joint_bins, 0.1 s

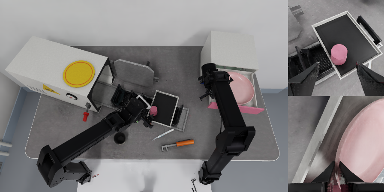R joints 2 105 98 -72 31 -22, 387 -379 177, 14 -52 -84, 33 -77 54, 4. L joints -46 87 66 -24 -1 1, 293 -11 171, 47 -51 -72, -74 -67 0, 60. Camera -3 3 982, 42 0 -91, 0 -100 0

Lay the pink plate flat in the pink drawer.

128 128 128 128 128 128 0 128 128 128 128 128 128 171
